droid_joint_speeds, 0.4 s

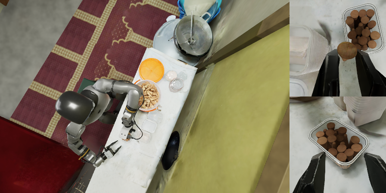R joints -1 -45 -3 16 24 -8 77, 239 -193 94, 35 81 -47, 91 -41 -3, 41. L joints -109 39 -108 -19 -99 24 14, 262 -61 147, 31 -55 -77, -95 -24 -21, 16. Camera 249 171 1035, -2 4 -100, 86 50 0

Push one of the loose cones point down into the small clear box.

[-0.21, -0.01, 0.25, 0.32, 0.06, -0.23, 0.05, 0.51, 0.37, -0.17, 0.19, 0.09, -0.07, -0.09, 0.40, 0.88]
